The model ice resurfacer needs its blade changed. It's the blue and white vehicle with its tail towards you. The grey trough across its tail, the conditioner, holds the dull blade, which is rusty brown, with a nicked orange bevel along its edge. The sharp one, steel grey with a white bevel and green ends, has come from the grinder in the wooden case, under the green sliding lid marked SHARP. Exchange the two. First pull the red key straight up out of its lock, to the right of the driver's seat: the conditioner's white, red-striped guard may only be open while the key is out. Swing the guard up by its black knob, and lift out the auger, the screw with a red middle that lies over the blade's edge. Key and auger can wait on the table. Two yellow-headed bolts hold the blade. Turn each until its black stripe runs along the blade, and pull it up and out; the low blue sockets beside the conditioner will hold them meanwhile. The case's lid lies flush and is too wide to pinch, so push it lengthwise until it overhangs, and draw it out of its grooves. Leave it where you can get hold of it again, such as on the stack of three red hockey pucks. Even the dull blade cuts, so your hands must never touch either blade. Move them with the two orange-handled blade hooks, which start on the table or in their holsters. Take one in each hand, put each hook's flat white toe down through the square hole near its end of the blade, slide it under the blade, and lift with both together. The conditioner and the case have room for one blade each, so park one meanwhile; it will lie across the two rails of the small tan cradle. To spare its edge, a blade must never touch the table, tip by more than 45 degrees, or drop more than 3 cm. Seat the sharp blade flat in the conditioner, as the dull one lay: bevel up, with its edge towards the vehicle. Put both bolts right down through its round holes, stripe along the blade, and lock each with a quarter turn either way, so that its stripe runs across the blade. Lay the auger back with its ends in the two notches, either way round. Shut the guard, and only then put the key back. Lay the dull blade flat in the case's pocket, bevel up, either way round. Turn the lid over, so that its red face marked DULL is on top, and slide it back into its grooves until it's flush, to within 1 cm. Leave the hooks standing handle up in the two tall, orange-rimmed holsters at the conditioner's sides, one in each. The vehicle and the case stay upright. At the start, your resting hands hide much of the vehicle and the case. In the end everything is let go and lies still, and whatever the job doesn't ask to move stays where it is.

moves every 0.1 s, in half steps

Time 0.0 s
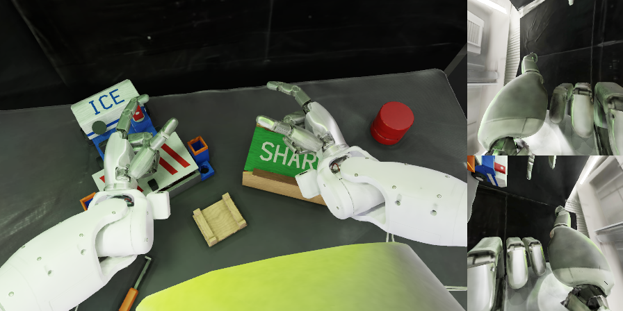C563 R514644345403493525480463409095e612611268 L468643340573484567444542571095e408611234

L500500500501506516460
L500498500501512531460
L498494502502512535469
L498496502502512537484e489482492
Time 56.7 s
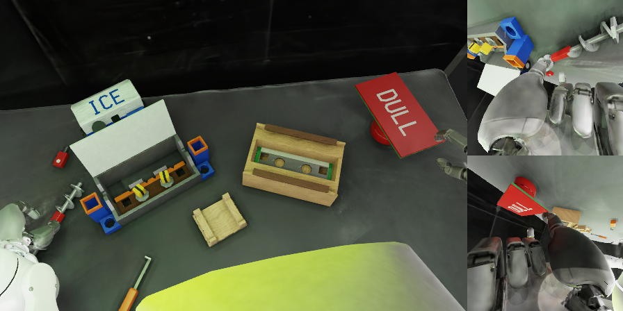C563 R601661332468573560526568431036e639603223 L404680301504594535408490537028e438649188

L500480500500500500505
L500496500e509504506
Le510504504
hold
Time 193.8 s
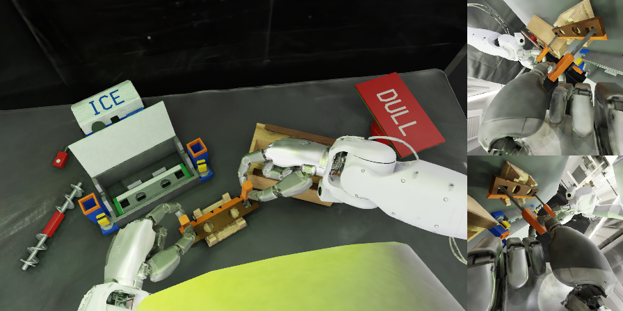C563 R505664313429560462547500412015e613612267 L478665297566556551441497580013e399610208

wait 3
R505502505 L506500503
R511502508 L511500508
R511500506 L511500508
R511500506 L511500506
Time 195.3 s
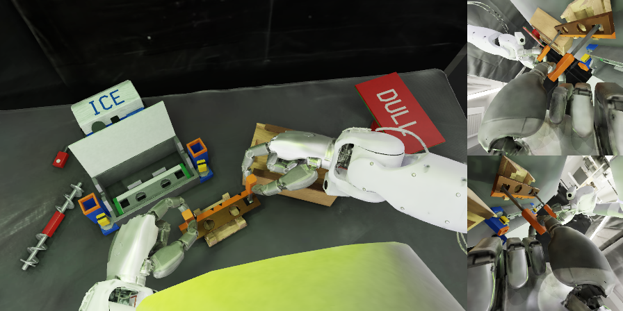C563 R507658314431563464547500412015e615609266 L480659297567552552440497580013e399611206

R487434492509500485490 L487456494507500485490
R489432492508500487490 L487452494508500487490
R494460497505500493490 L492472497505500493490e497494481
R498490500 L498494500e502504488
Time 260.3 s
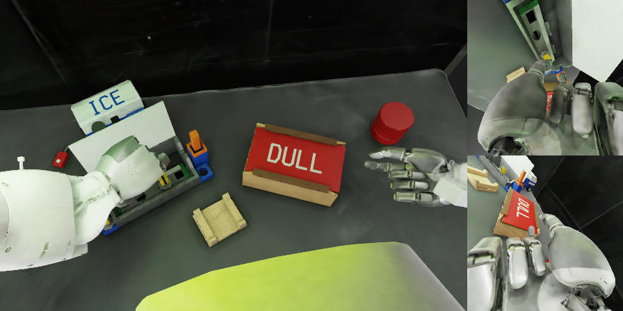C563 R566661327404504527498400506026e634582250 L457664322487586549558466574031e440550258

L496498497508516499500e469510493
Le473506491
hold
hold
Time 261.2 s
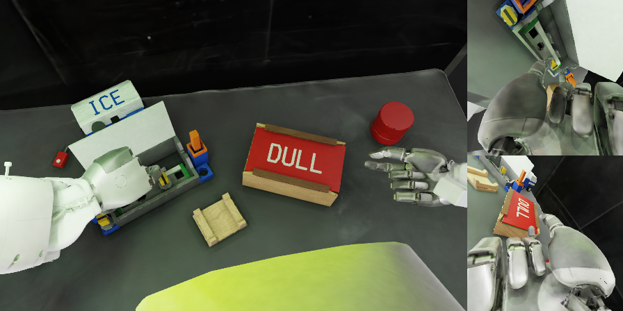C563 R566661327404504527498400506026e634582250 L451667318489586550574473562031e435552257

L436536447486538524500e483508495
L427536441482538525500e483508495
L427532439482534523500e485508495
L440526447485528520500e489506496
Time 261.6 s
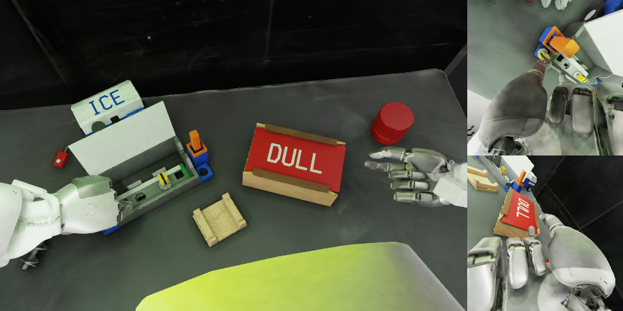C563 R566661327404504527498400506026e634582250 L436674305486590542591495541031e432554256

L461516467490516512500e492504499
L486504487497504504500e498502500
hold
hold
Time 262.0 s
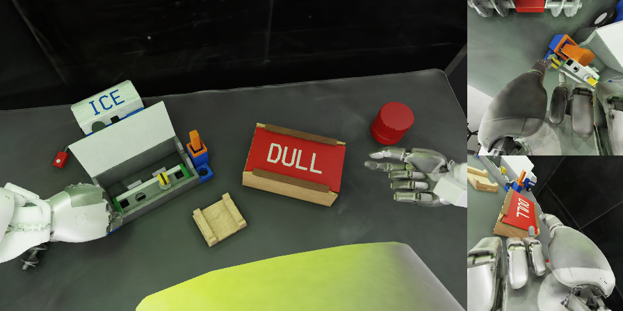C563 R566661327404504527498400506026e634582250 L433676302485590540593499537031e431554256

hold
hold
L500512502
L499524504500496500500
L500520502e467518488
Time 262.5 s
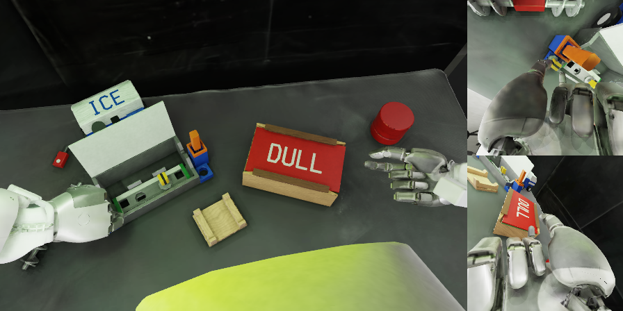C563 R566661327404504527498400506026e634582250 L433678303484590540592499538031e430556256

L499518504e460518483
L495520503500496500500
L498516500
L500510502
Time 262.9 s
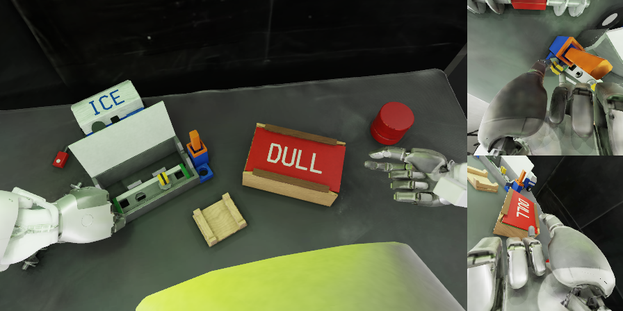C563 R566661327404504527498400506026e634582250 L433682303483590540592499540031e426559255

L500506502e483508491
L500504500e480506488
L498502500500498500468
L500500500500498500468
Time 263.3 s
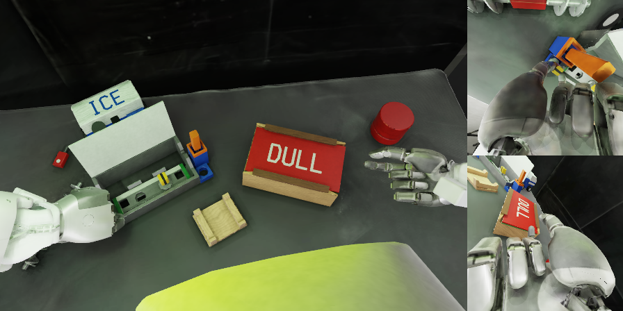C563 R566661327404504527498400506026e634582250 L433682303483590540591499540015e424560254

L500500500500498500487
L500500500500500500487
L500500500500500500487
L500494500
L500488500
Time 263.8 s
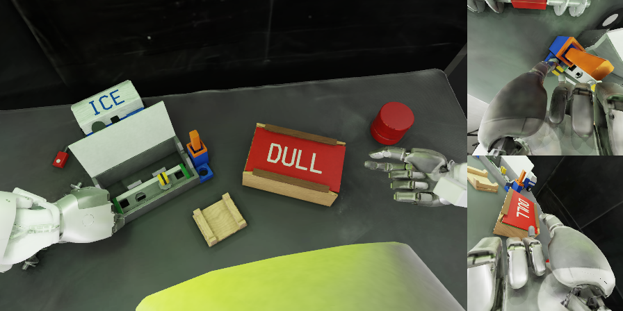C563 R566661327404504527498400506026e634582250 L433682303483590540591499541015e424559253

L498478502
L500470502
L500462500
L500456500
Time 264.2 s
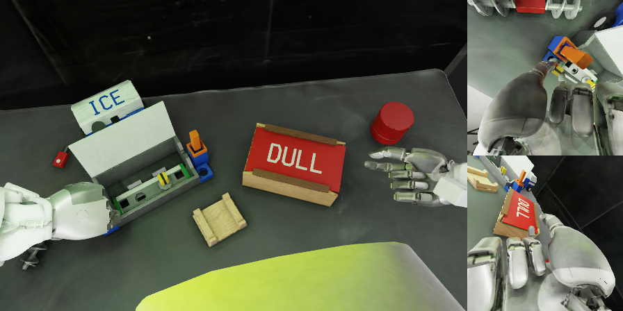C563 R566661327404504527498400506026e634582250 L433675303483590539591499541015e425554251

L507466509491494505490e512470492
L515476517480488509490e526478504
L511488510487494506490
L504496503
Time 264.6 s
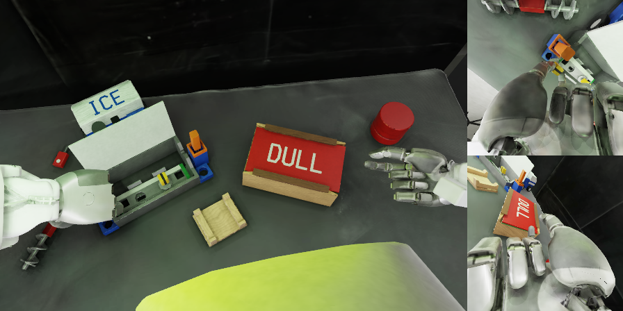C563 R566661327404504527498400506026e634582250 L434670305478593530589507545015e428550252

hold
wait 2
L528510529506494499490e511512516
L582528577517486497490e537534545
L597532577517488495490e543540548
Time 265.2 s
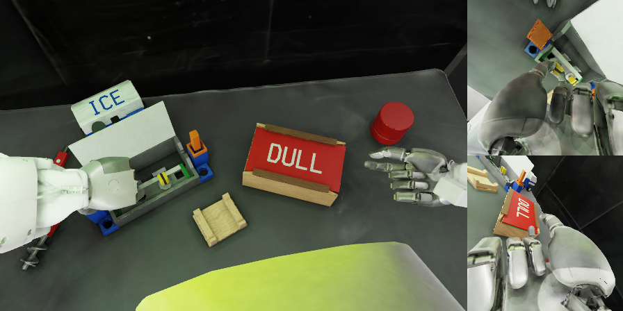C563 R566661327404504527498400506026e634582250 L442673313477591535586503550015e431553255

L552518531507496497490e520522524
L510506504
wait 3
L500502500
L500506500
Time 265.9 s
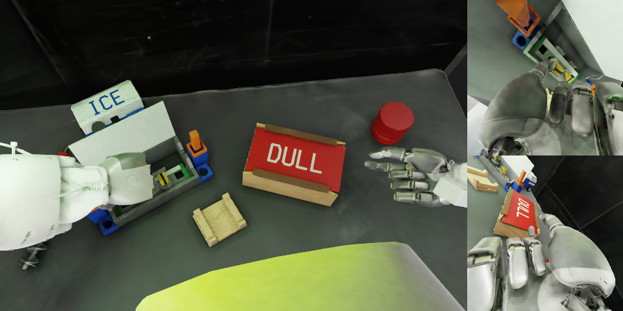C563 R566661327404504527498400506026e634582250 L449675317477590537586500552015e434556258

L500508500
L500506500
L500506500
L500506500
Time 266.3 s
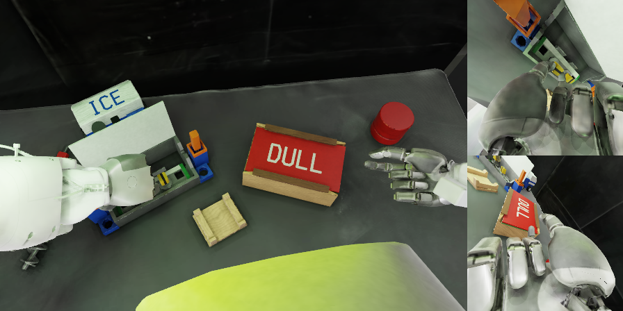C563 R566661327404504527498400506026e634582250 L449677317477590537585500552015e434557259

L502506500
L502506502
L500508500
L500508500
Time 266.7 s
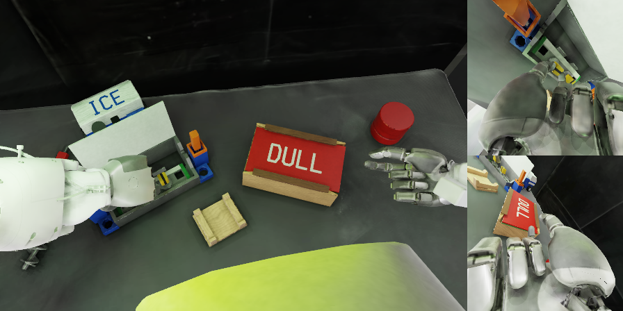C563 R566661327404504527498400506026e634582250 L449678317477590537586500552015e434559260

L500506500
L502506500
L502506500
L500506500
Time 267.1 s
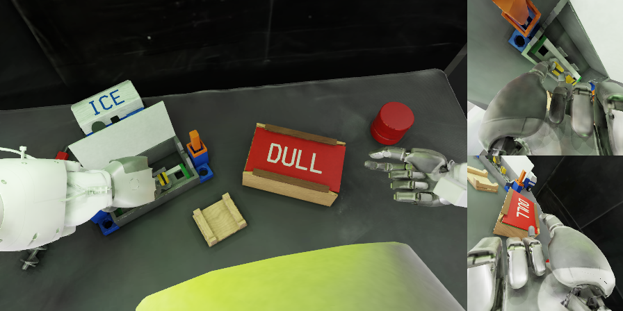C563 R566661327404504527498400506026e634582250 L449680318477590537585500552015e434560260

L500508500
L500508500
L500508500
L500506500
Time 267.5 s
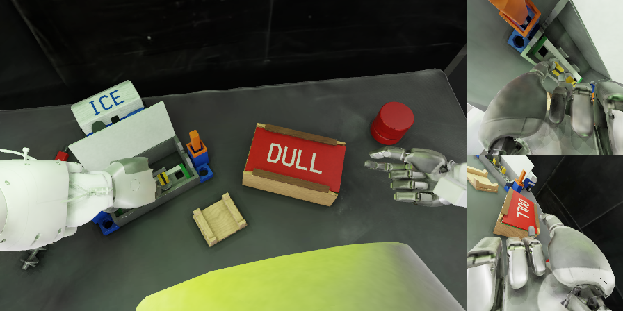C563 R566661327404504527498400506026e634582250 L449681318477590538586500552015e434561260

L500504498
L500500500
hold
L500500498
L500498498
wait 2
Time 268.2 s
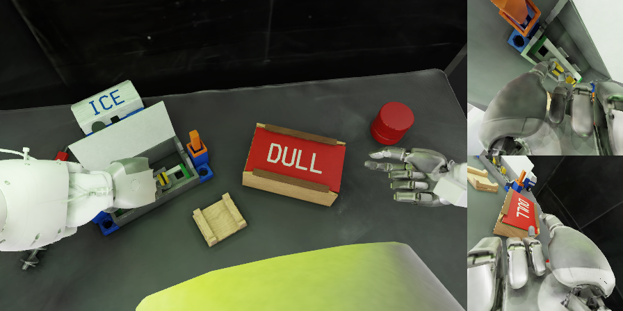C563 R566661327404504527498400506026e634582250 L449681318477590537586500552015e434561260

L498498500500486500490
L498498500500470500490
L500498500500466500490
L500498500500466500490
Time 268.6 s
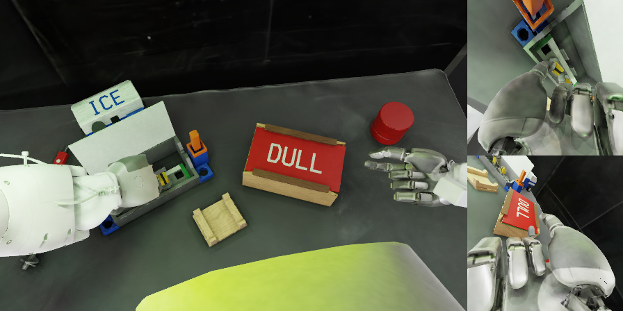C563 R566661327404504527498400506026e634582250 L449681317470590532573500569015e434560260

L500498500500466500490
L500500500500468500490
L502500500500468500490
L502498500500466498490
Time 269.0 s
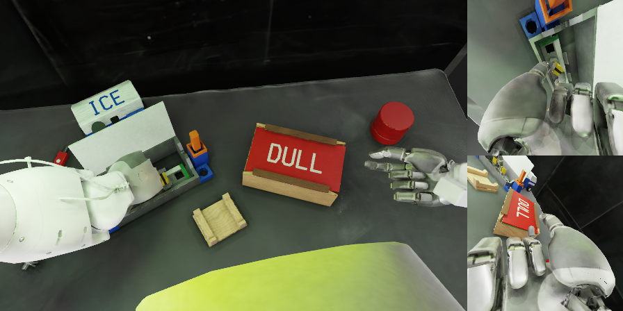C563 R566661327404504527498400506026e634582250 L448681317463590523552500585015e434559260

L502498500500466498490
L502498502500466500490
L502498502500468500490
L502498502500468500490
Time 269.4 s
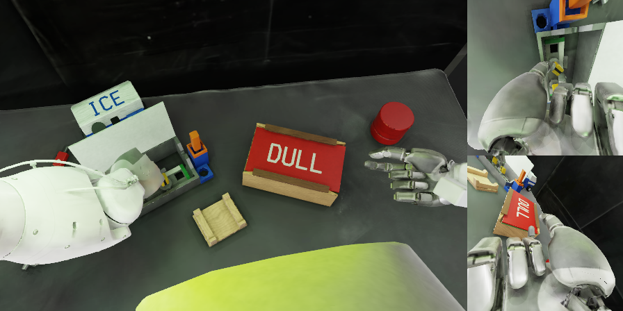C563 R566661327404504527498400506026e634582250 L448681317458590512529501596015e435560260

L504498503502466500490
L504498503502466500490
L504498503500468500490
L504500503500468500490
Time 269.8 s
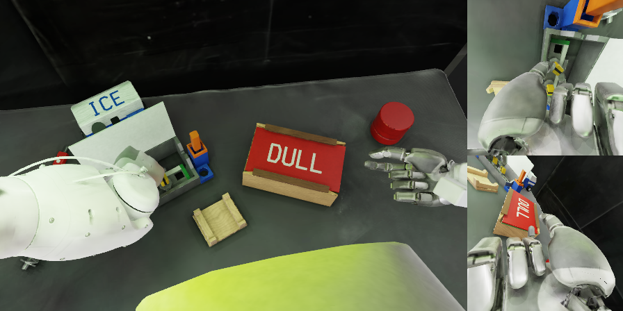C563 R566661327404504527498400506026e634582250 L448681317456590500503501600015e436562262

L502498502502466498490e528500513
L502498502502466498490e538496515
L501498504500468502490
L501498504500468502490
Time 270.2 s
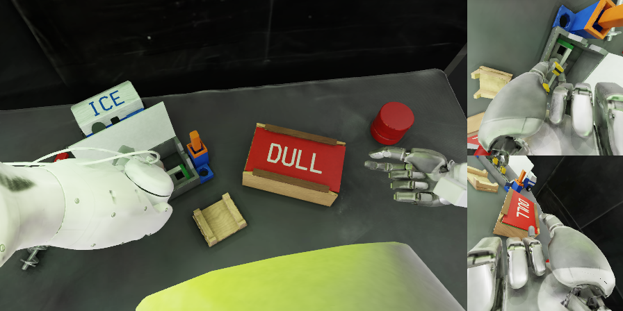C563 R566661327404504527498400506026e634582250 L448681316458590489476501597015e442562264

L502498502502468500490e574486517
L504498503502468500490
L503498505500468500490
L501498504500468500490
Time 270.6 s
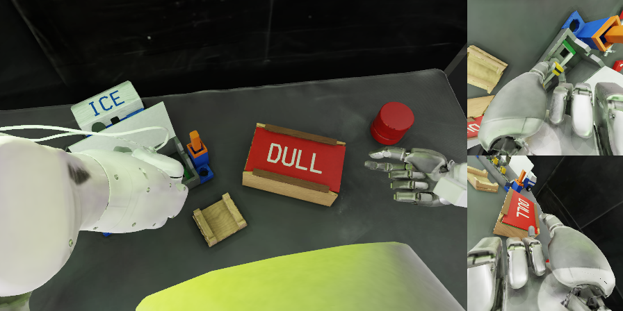C563 R566661327404504527498400506026e634582250 L448681316463590478452501588015e454561267

L502498502502482502490
L502498502
hold
hold
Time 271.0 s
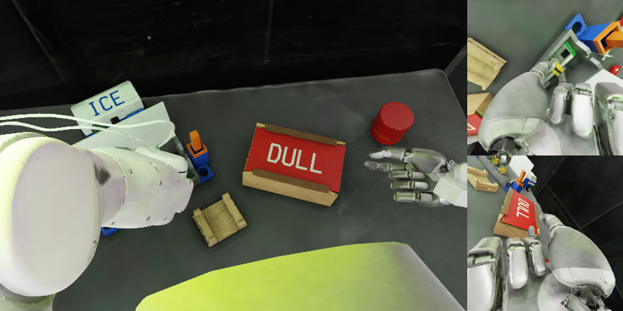C563 R566661327404504527498400506026e634582250 L449681316463590477448501586015e458561267

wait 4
L500500502500500500520
L500500502500500500520
L500500502500500500514
L501502496
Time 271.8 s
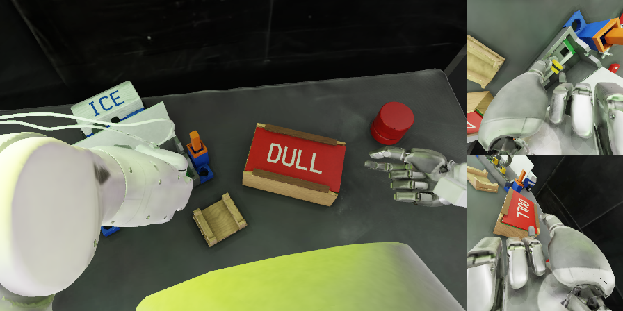C563 R566661327404504527498400506026e634582250 L448680317463590478448500585030e458560267

L501504496
L501504496
L499504494
L501498496
L501494496
L503488496
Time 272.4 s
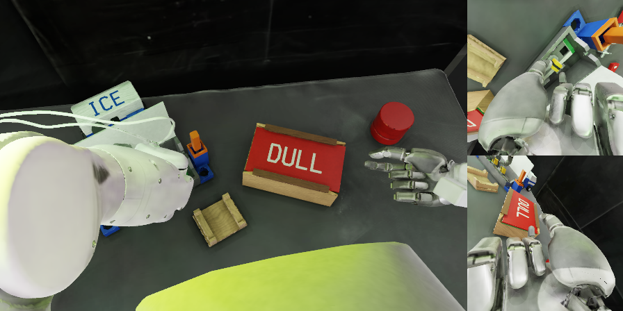C563 R566661327404504527498400506026e634582250 L449679317463590478448500586030e459559267

L504482499
L506474499
L506470499e516474490
L502470498498500500492e516472489
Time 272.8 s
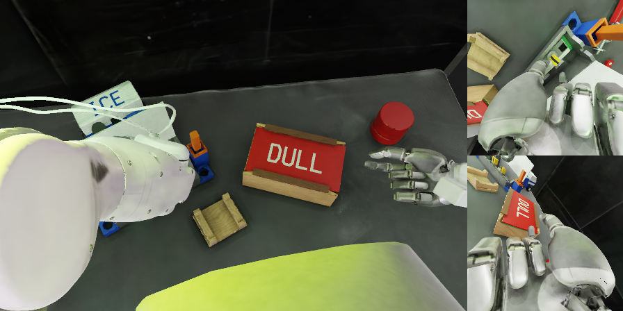C563 R566661327404504527498400506026e634582250 L450672318463590478448500586029e460555265

L501470496498502500492
L499484496
L499498496
L501504494
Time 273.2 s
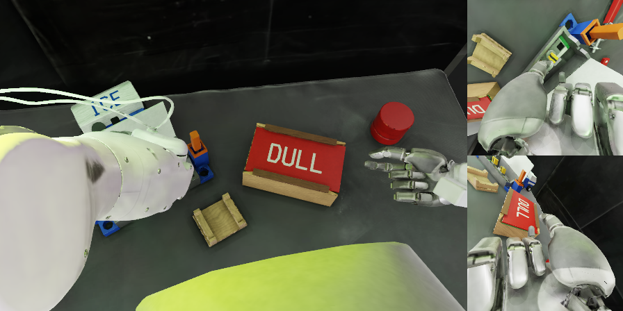C563 R566661327404504527498400506026e634582250 L450669318463590478449500586024e461552264

L501504496
L501502496
L499504494
L499504494
L501504496
L501504496
L499504496
L499504496
L501504496
L501504494
L499504494
L499502496
L501502496
L501504496
L499504496
L499504496
L501504494
L501504494
L499504496
L499504496
L499504496
L501504496
L508506491496500497500e496502501
L525516482493502491500e484506501
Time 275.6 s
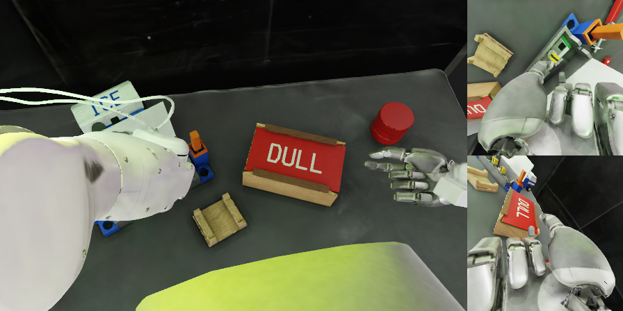C563 R566661327404504527498400506026e634582250 L451669318463590478449500586024e460552263

L549524472487506484500e469512503
L571526463482510477500e455516503
L590520460483512471500e445520501
L600508462483514467500e436526497
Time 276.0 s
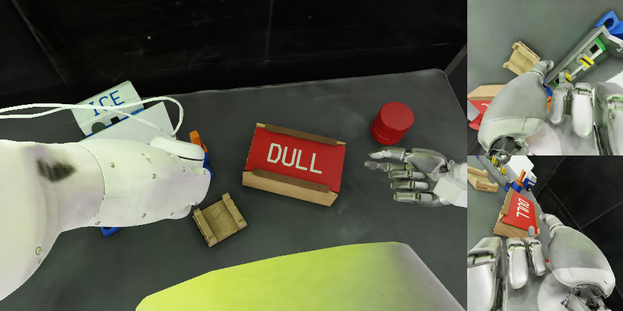C563 R566661327404504527498400506026e634582250 L469673311479593470459520589024e449555263

L603490467486518465500e426530494
L599468476490518462500e423532487
L589448489494516463500e420534480
L571430502500516465500e421538475
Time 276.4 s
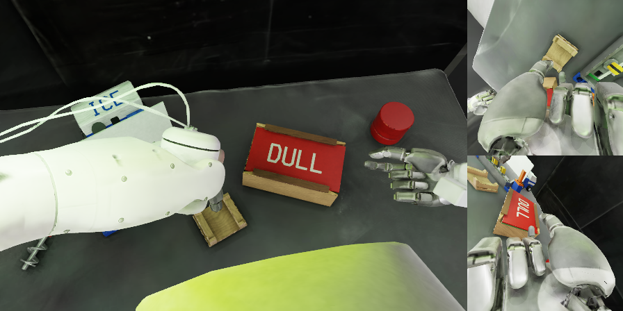C563 R566661327404504527498400506026e634582250 L490664308501594466479533592024e433562260

L549416512505514468500e424536469
L527410519511510471500e429534464
L506410523514508476500e436532461
L487414526515504482500e444530462
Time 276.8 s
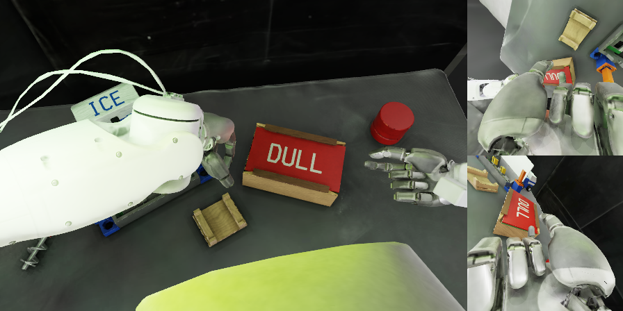C563 R566661327404504527498400506026e634582250 L496644313517595475492526596024e419569253

L476424524514502486500e451526463
L473438518512500492500e463520467
L476456512509500495500e474516475
L483476505507500497500e484510485
